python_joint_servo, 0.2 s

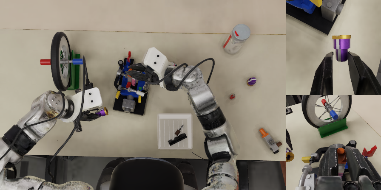R joints -56 -20 18 5 25 48 46, 340 52 138, 23 89 -39, 94 -30 -13, 12. L joints -40 85 -34 -24 -48 45 -50, 230 142 86, 9 -52 -85, -95 -30 9, 15. Camera 72 8 938, 25 1 -97, 5 -100 0
right.servo_j([-0.970, -0.349, 0.323, 0.088, 0.428, 0.835, 0.806])
right.gripper.move(0.012)
left.servo_j([-0.704, 1.491, -0.592, -0.413, -0.840, 0.778, -0.877])
left.gripper.move(0.015)

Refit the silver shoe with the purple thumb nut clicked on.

right.servo_j([-0.979, -0.346, 0.326, 0.098, 0.424, 0.832, 0.805])
right.gripper.move(0.000)
left.servo_j([-0.827, 1.454, -0.626, -0.341, -0.697, 0.738, -1.016])
left.gripper.move(0.000)
